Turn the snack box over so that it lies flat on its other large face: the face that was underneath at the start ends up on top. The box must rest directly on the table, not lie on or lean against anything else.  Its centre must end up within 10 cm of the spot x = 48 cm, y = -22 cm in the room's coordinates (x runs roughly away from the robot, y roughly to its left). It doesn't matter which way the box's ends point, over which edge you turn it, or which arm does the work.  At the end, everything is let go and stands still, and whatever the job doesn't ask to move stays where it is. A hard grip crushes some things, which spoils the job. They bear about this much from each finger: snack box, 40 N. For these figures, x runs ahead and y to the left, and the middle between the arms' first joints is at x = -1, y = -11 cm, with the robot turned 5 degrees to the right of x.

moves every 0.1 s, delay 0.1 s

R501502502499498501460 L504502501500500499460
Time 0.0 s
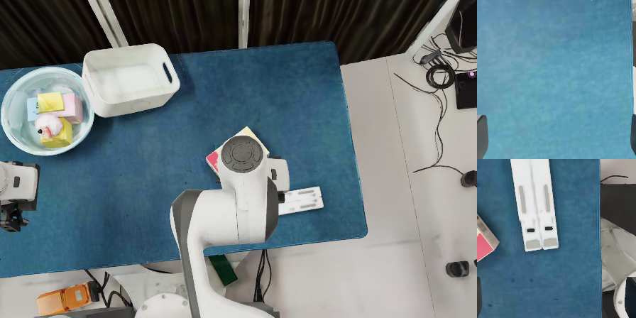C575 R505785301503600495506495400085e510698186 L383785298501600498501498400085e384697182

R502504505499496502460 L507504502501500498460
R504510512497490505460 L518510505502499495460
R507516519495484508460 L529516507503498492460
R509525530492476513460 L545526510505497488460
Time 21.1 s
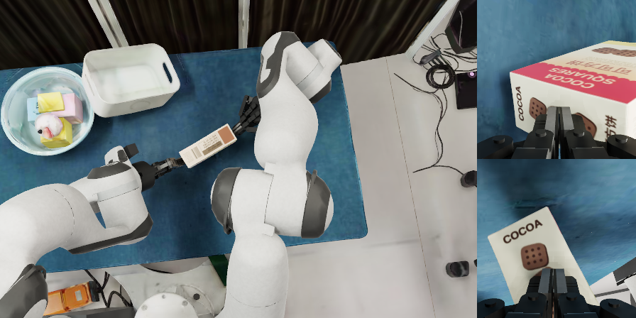C575 R499831355431558457531469410001e515727289 L462833334566561544558421522001e401700252

R468502494463532477499 L485490494466472472499
R467504493459535475499 L485490494462468469499
R463505492452540472499 L481490495456463466499
R462509492449541470499 L479494497453460465499
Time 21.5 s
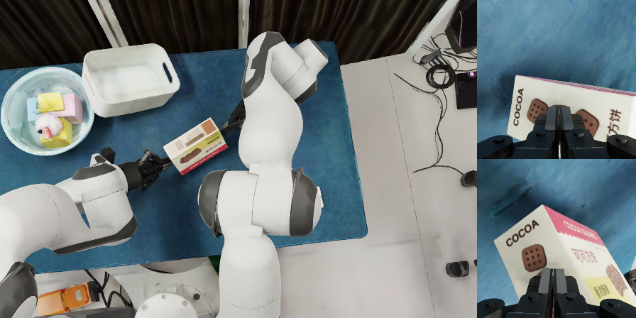C575 R491831355431558457487431429001e510726288 L454833334566561543520430568001e398699251

R462512492448542469499 L480497498452459464499
R467515493448542468499 L484502498452459464499
R470517496449542469499 L490505497452460463499
R476519498455538472499 L497508495457465467499
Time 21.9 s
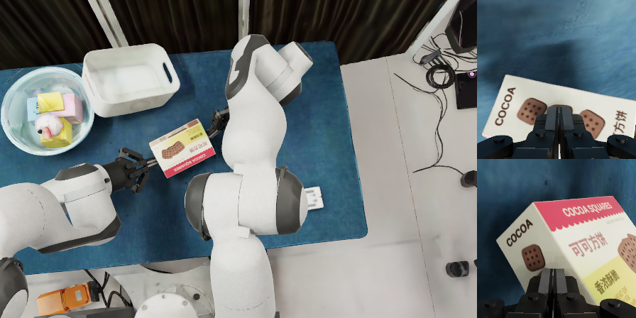C575 R482833354431558457441420487001e504725288 L444834334566560545463474589001e394698251

R480520499460533476499 L502510494462471471499
R485520499471524483499 L508510495472480477499
R488519499479517488499 L511509496480487482499
R490516499488509493499 L514507498489494488499
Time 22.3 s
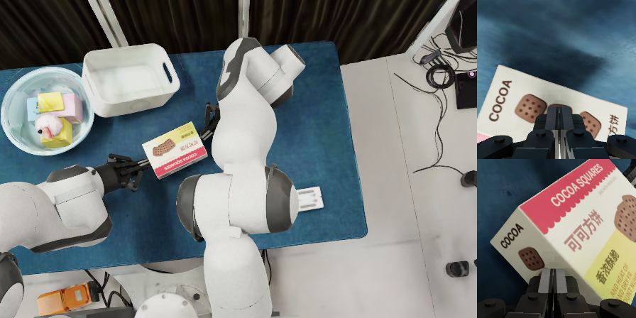C575 R479835354430558457428441537001e501726288 L439836334566560545434518573001e392698252

R491513500493505497499 L514505498494498492499
R491510500496502499499 L514503499497501494499
R491509500 L514502500499501495499
R491508500 L514501500499502495499
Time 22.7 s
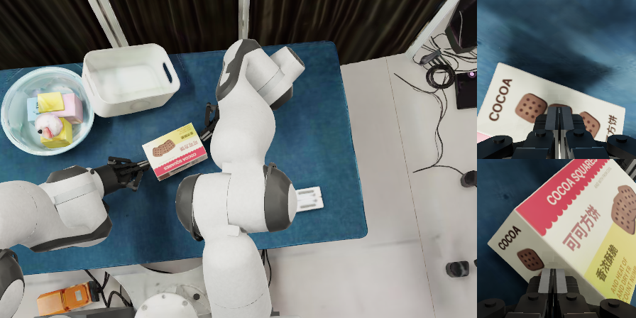C575 R478837353430558457428447545001e500727289 L439837333566560545431526568001e392699253

R491508500 L514501500499502495499
R491508500 L514501500499502495499
R491508500 L514501500499502495499
R490508500 L514501500500502496499
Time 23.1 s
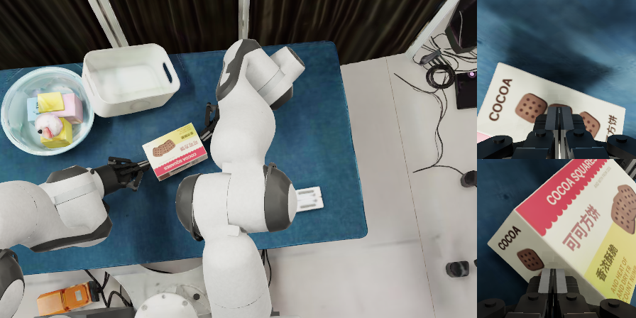C575 R479837353430558457428447546001e500727289 L439837333567560545431526568001e392699254

R490508500 L513501500500502496499
R490508500 L513501500500502496499
R490508500 L513501500500502496499
R490508500 L513501500500502496499
R490516500 L513511500500503496499
R490525500500499500499 L513521500501503496499
R490532500 L513530500501503496499
R490536501501498501499 L512536502502503497499
R490532501501498502499 L511532505502502498499
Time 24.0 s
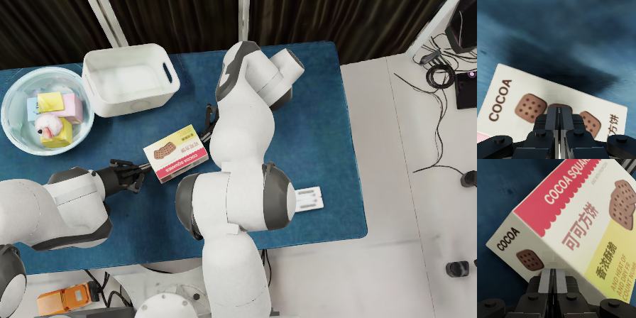C575 R479840353431558458428448546001e500728290 L440841331568560543433528568001e392700256

R491526502501497502499 L510526509503501498499
R493518504501497502499 L507517510503501498499
R495512507501497503499 L505509510503500497499
R503507511502498503499 L496504505503500497499
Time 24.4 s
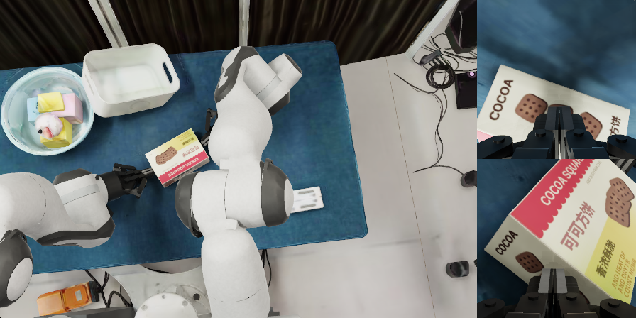C575 R478846353431559457428449547001e499731291 L441847330569560541434528569001e393703261

R511504515501498503499 L488501499503500498499
R518489518501498503499 L481487494503500498499
R524476521501498502499 L475473487
R528461522501498501540 L473455482502501500540
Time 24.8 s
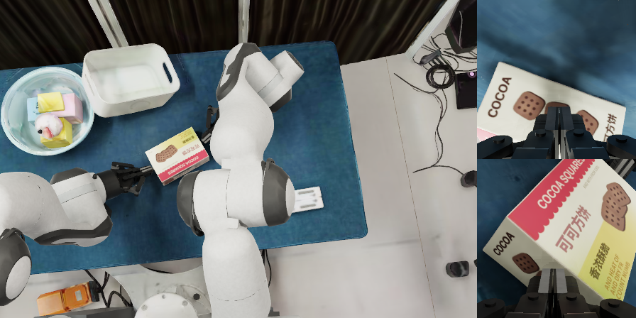C575 R479843355430557457429447546001e500732292 L439845332569558543433528569001e392703260

R529449520501498500540 L473439478501501499540
R526449515500498498540 L478438477500500499540
R521453511500499497540 L482444477500500500540
R516471506500499496540 L486465479499500501540
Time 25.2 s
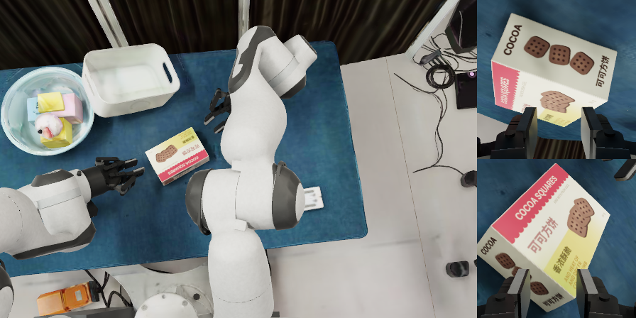C575 R485829360428555458430444545036e504729291 L434830331570556544434527570034e389696247

R512488503500498496540 L490484481498500501540
R510501501500498497530 L492500484498500501531
R510507500499498497516 L494508486497501501518
R510508500499498497500 L495510488497501501505
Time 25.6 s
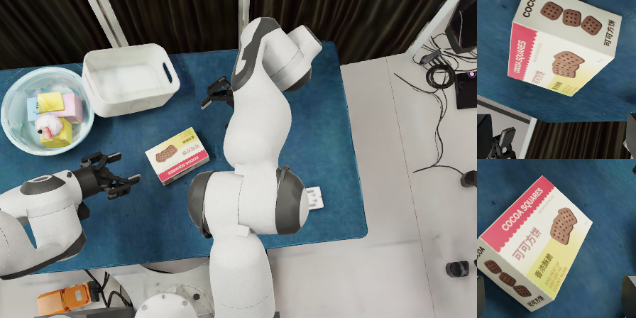C575 R486822361428556458430444545083e505726289 L432821328570555545434526570082e388692235

R510508500499498497500 L495509490497501501500
R508507501 L495508492
R506506503 L496505495
R505504504 L498503498
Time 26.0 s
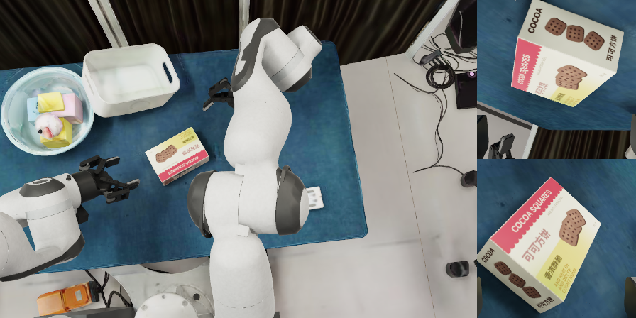C575 R487823360430557457429446545084e505726289 L431823326570557543434527570085e387692235

R503503504
R501501503 L502500501
R499499502 L502500501
R499498501 L502500501
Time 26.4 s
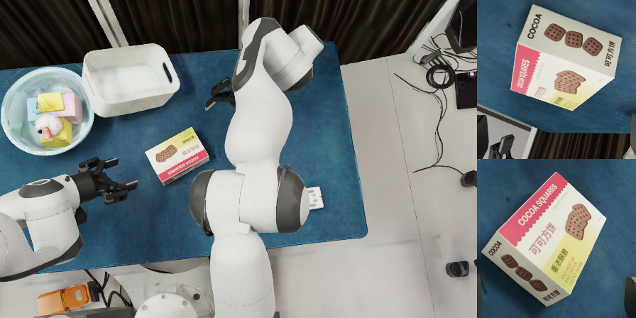C575 R488824361431557457428447544084e506727290 L431824325570557543434528570085e387692235

R499498500
hold
hold
hold
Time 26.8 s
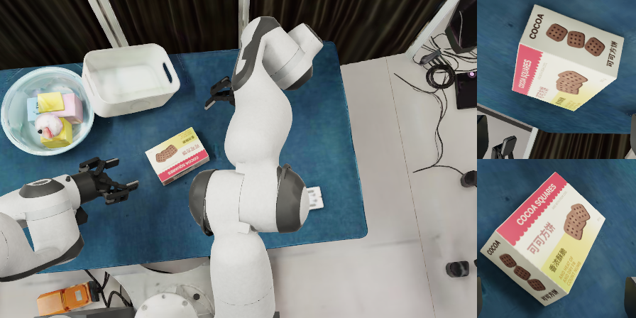C575 R488824361431557456428447544084e506728290 L431824325570557543434528570085e387692235

hold
hold
hold
hold
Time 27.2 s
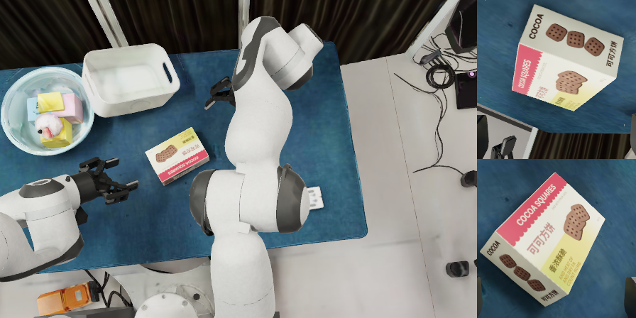C575 R488824361431557456428447544084e506728290 L431824325570557543434528570085e387692235

hold
hold
hold
hold
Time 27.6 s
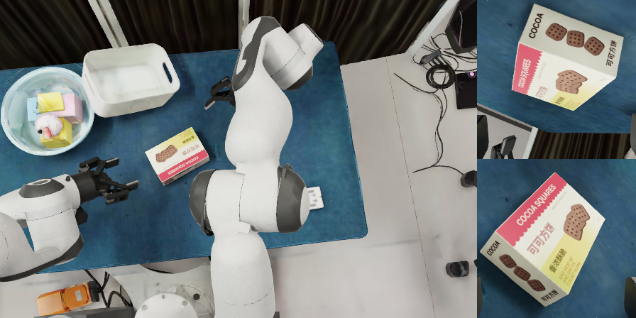C575 R488824361431557456428447544084e506728290 L431824325570557543434528570085e387692235

hold
hold
hold
hold
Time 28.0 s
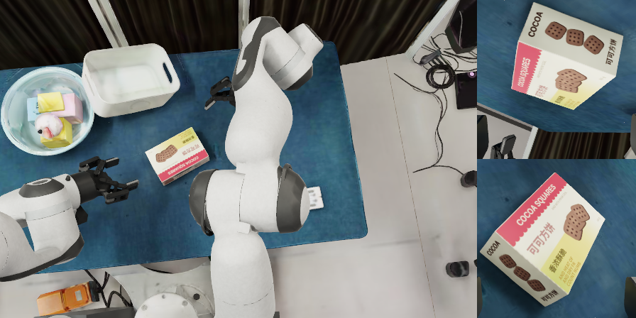C575 R488824361431557456428447544084e506728290 L431824326570557543434527570085e387692235

done
